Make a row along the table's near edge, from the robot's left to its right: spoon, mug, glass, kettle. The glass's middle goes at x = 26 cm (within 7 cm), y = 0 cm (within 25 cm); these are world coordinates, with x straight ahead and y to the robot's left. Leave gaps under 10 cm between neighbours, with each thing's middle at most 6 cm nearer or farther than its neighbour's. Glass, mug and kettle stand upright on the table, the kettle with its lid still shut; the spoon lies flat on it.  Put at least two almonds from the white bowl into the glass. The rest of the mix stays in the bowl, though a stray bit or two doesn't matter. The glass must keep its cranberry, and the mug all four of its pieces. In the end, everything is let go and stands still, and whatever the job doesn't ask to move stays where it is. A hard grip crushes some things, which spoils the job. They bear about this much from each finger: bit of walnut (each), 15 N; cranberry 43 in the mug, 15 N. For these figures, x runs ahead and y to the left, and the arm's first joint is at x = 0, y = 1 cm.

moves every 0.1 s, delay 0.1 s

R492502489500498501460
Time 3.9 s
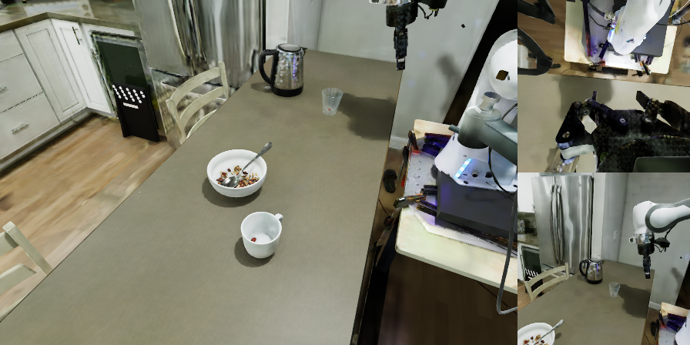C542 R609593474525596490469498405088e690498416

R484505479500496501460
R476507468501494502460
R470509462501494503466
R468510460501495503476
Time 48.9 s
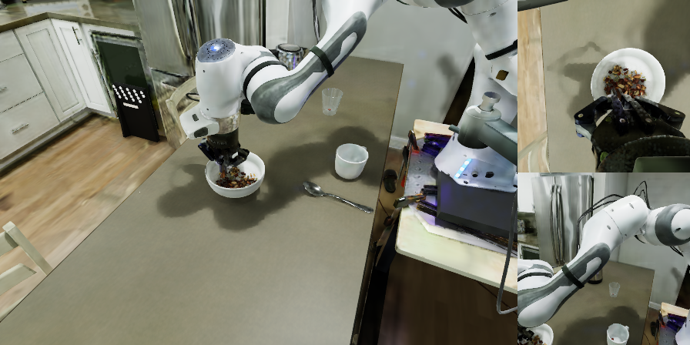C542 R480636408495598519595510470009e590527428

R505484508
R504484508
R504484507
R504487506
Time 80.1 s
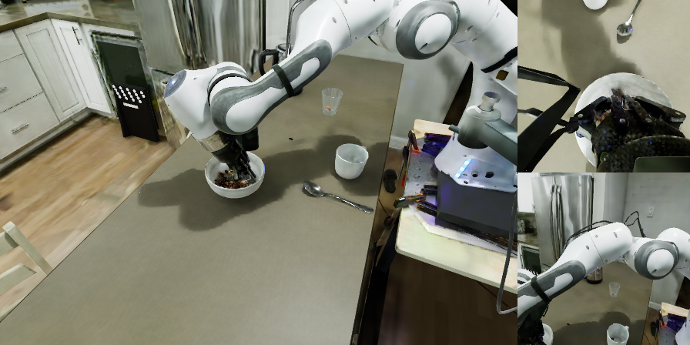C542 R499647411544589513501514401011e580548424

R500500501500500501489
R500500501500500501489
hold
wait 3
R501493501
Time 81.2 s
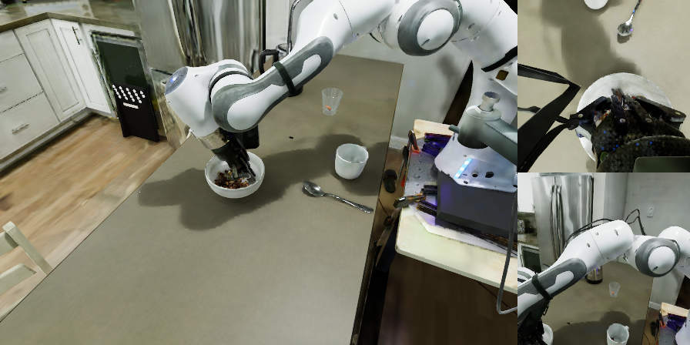C542 R498645411543589513501514401011e581546424

R505448499
R506460499
R507474498500500497490
R507486497500500497490
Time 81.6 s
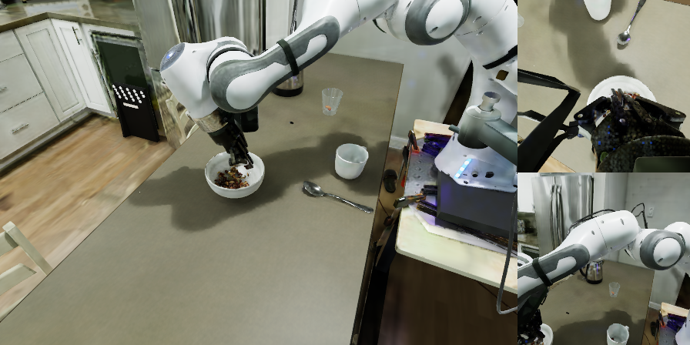C542 R497634412541590514501515401011e582541424

R507493497499500496490
R507494497499500496490
R506493497499500497490
R503494496
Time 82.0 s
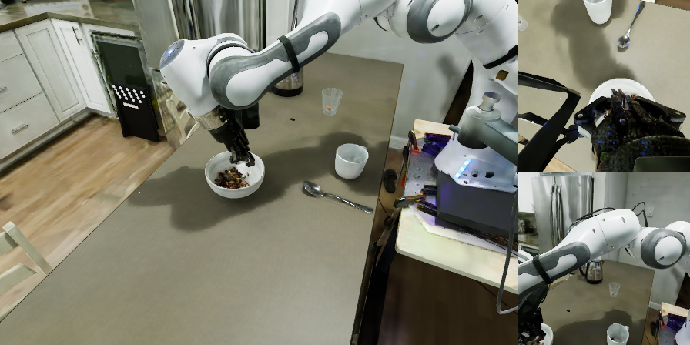C542 R498633412542589514501515401011e583541424

R501494496
R499495497
R498497498
R498499499
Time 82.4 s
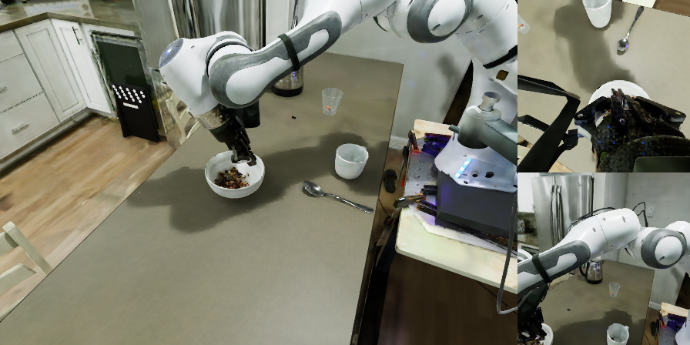C542 R499631411544589514501515401011e583541424

hold
R500502499
R500503499
R500502500
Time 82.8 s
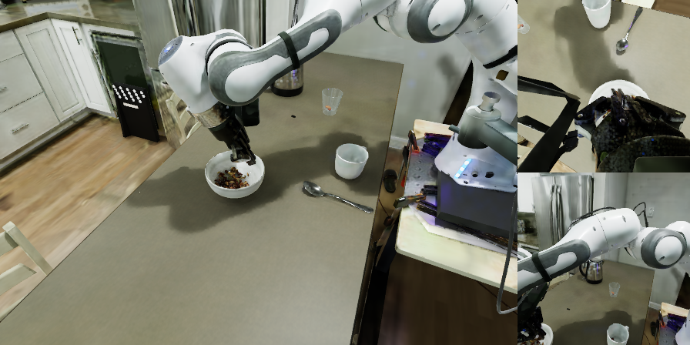C542 R499631411543589513501514401011e583541424

R500502500
R499502501
R499502501
R499502501
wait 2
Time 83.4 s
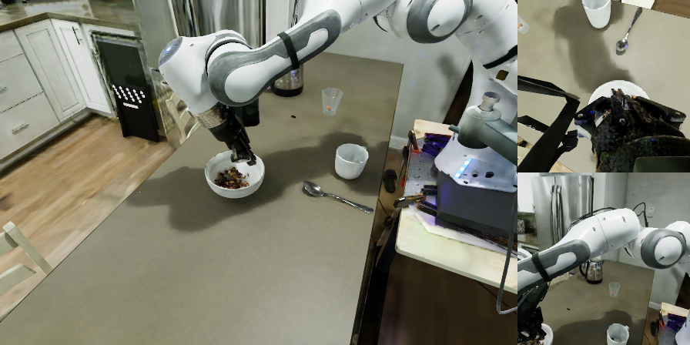C542 R499631411544589513501514401011e583541424

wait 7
R503491504500501501490
R507482509500503502490
R515480520500504504490
R524481530500506506490
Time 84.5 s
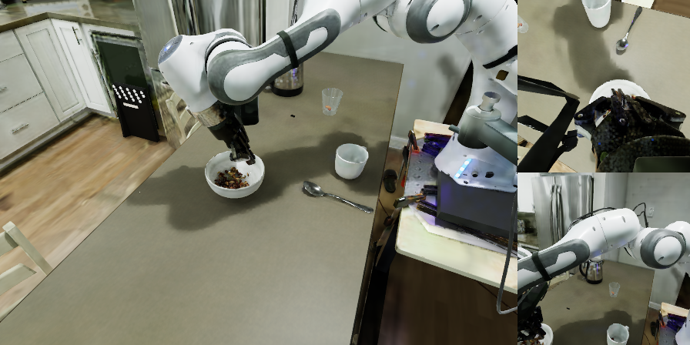C542 R498630412543589512500513401011e583539425

R533486537501506507490
R541490541501506506490
R546493540501506506490
R548495539501506506490
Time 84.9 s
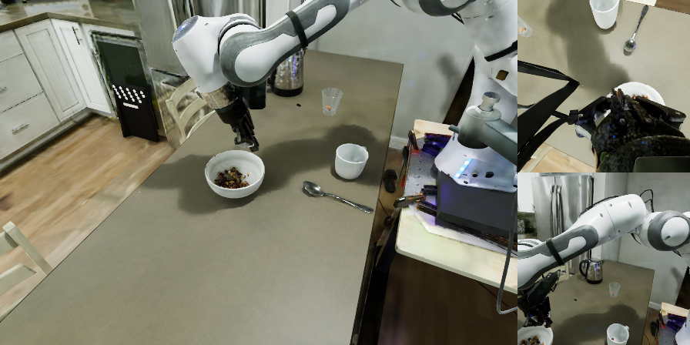C542 R502627422539592510494513401011e589528430

R548496538501505506490
R548496537500505506490
R547496537500504507490
R547496536500504507490
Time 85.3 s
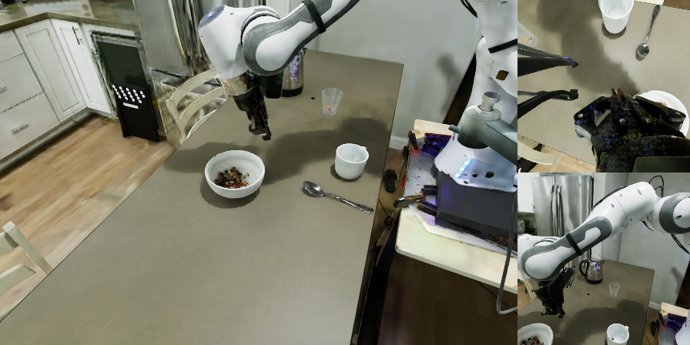C542 R509626433536593508488513402011e597518434

R546496536500504507490
R546496535500504507490
R545496534500504507490
R544496534500503507490
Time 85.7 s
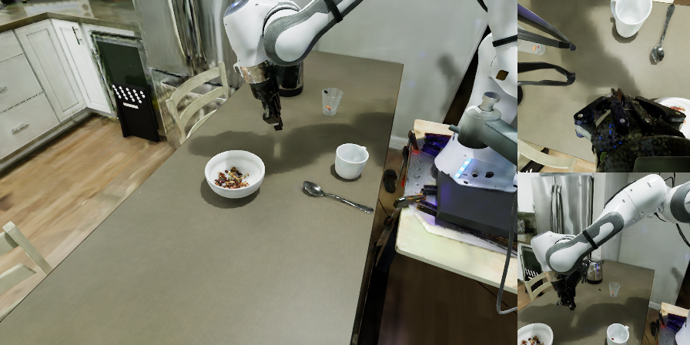C542 R518626445531595506482512402011e606509437

R543497534500503507490
R543497533500503508490
R542497533499504508490
R542497532499504508490
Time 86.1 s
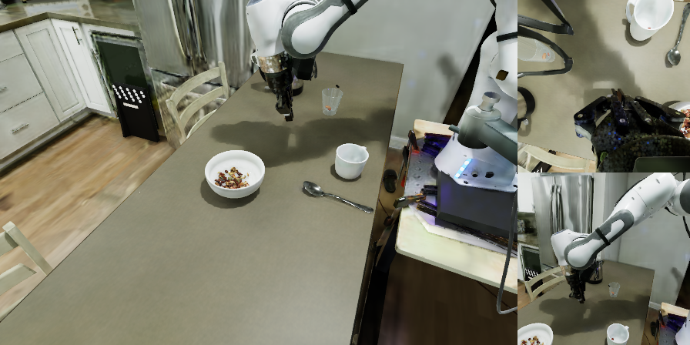C542 R528626458526596504476511403011e615503440

R542496532500503507490
R541496532500503507490
R540497531500503508490
R540497530500503508490
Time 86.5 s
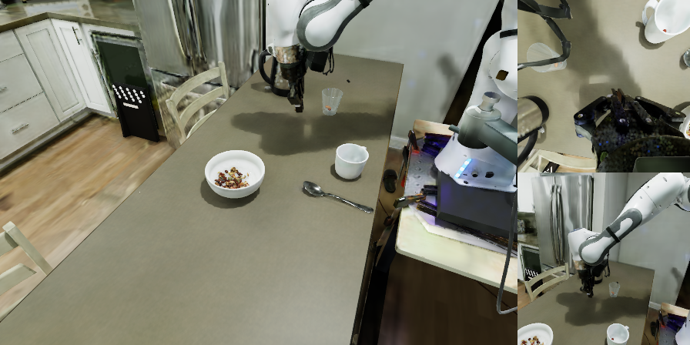C542 R537626470522598503471509405011e623499441

R540497530500503508490
R540497530500503507490
R539497529500503508490
R538497529500503508490
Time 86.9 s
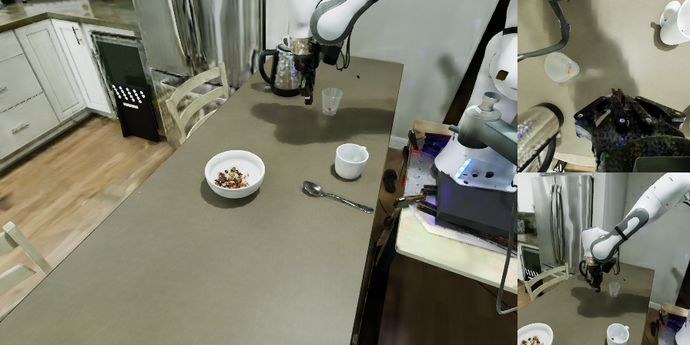C542 R545626481517599502467507406011e629496442

R537498529500503508490
R537498529500503507490
R536498529500503507490
R535498528501503507490
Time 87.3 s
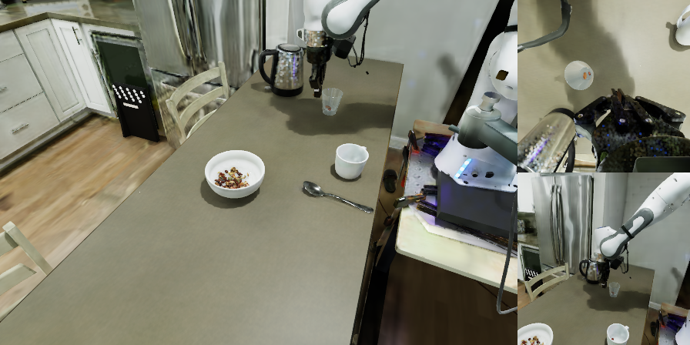C542 R555625494511599500461505408011e635494444

R526498517501502506490
R524498513501502506490
R522498510500501506490
R521498511500501506490
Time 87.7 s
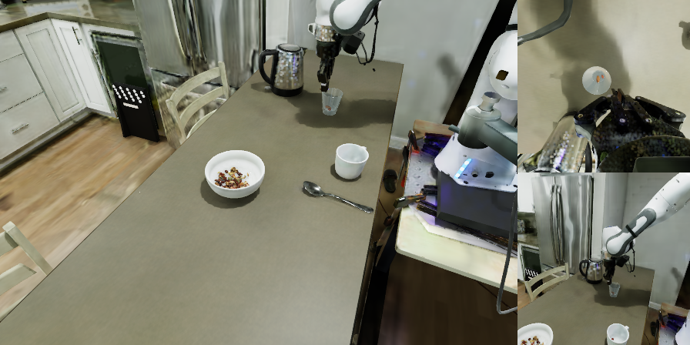C542 R562625503507600500457503410011e638494444

R519498508501500505490
R517499506501500504490
R515499503501500504490
R513499501501500504490
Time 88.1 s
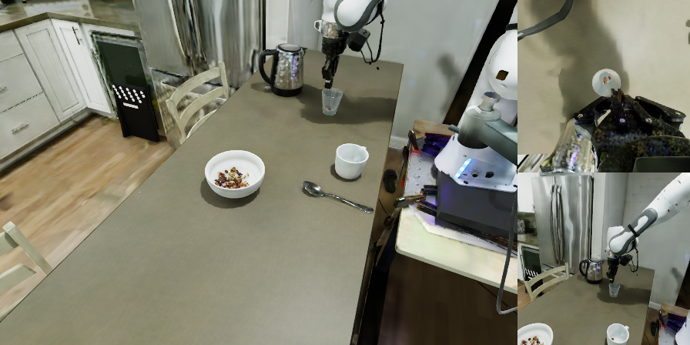C542 R566625508504600500456502410011e640493445

R513499501501500503490
R512499501501500503490
R512499501501500503490
R512499501501500504490
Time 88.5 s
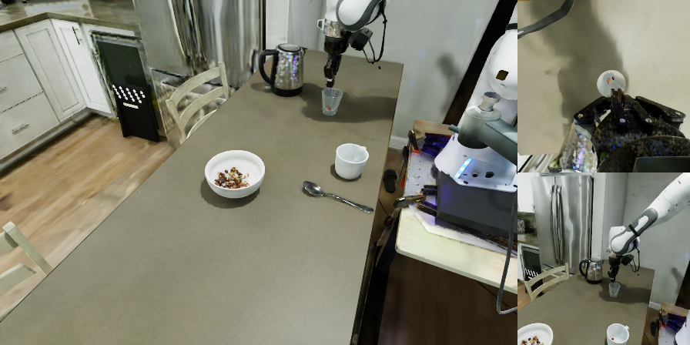C542 R568625511503600500454501411011e640493445

R511499499501499504490
R510499497501499503490
R508499494
R506498493
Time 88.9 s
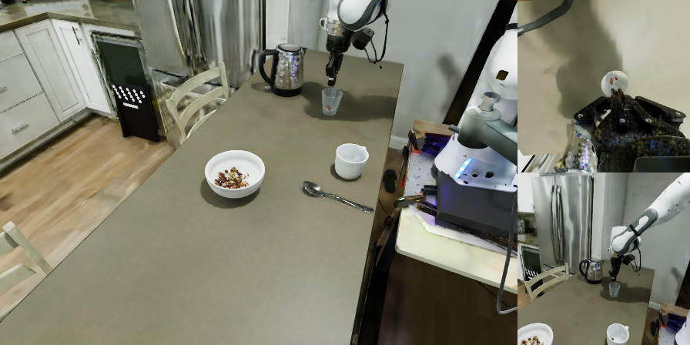C542 R570625513502600500454501411011e641493446

R506498492
R506498492
R506499492
R505499494
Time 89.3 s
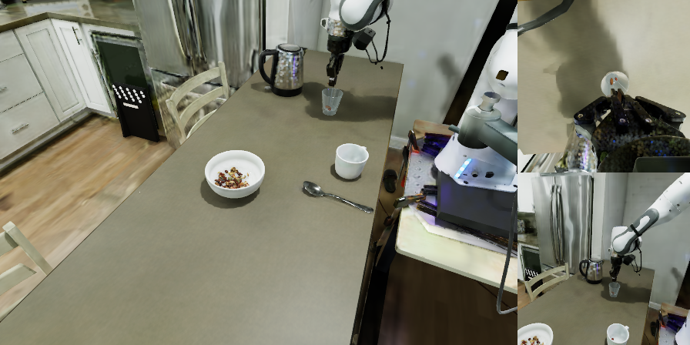C542 R570625512501600500454501411011e642493445

R503499496
hold
hold
R498501502
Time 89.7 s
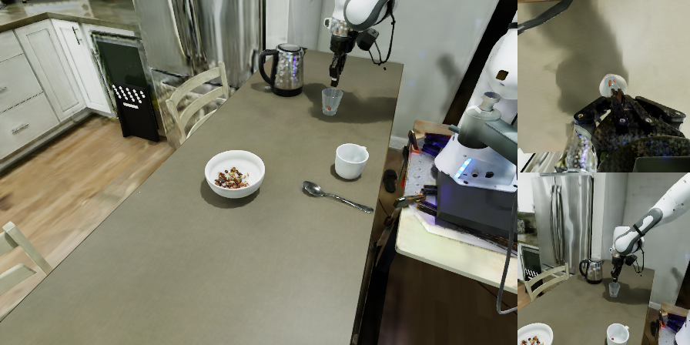C542 R571625510500600500454500411011e644492444

R498501502
R499502502
R499502503
R499502503
R499502503
R498502502
R498501502
R498501502
R498501502
R499500502
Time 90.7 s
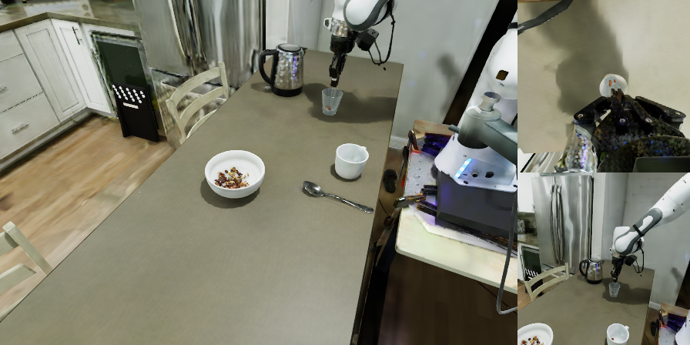C542 R571625510500600500454500411011e644492444

R499500501
hold
hold
hold
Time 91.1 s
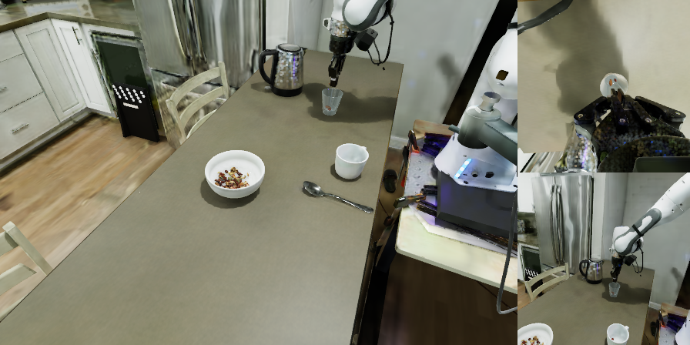C542 R571625511500600501454501411011e643492444

hold
R501510499
R501520499
R501519499
R501523498
R501523497
R500521497
